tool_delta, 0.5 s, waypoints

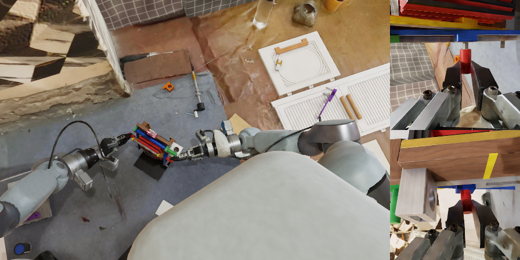R -80 1042 204, -97 -2 -25, -2 100 -3, 11. L -237 1038 288, 67 47 57, -29 88 -39, 11. Camera 1202, 0 96 29, 100 0 0

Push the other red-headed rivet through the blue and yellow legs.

R500500500500500500489 L506500501499501500489
